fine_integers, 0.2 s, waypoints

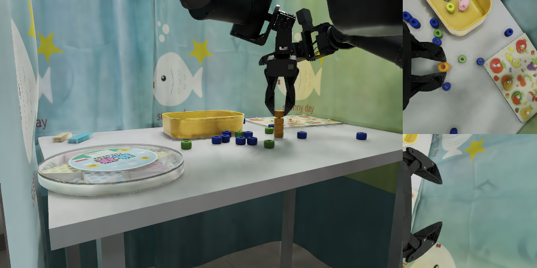R 591 -225 219, 94 15 -29, 16 -99 -1, 92. L 330 -51 76, 18 -17 -97, -70 -71 -1, 26. Camera -363 626 194, 84 -50 -19, -51 -86 0
59082,-22516,21865,-24431,-1909,-18037,9240,33000,-5146,7625,28008,-11547,3590,2573

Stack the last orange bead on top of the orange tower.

59081,-22516,21865,-24431,-1909,-18037,9240,33000,-5146,7225,28132,-11470,3607,3664
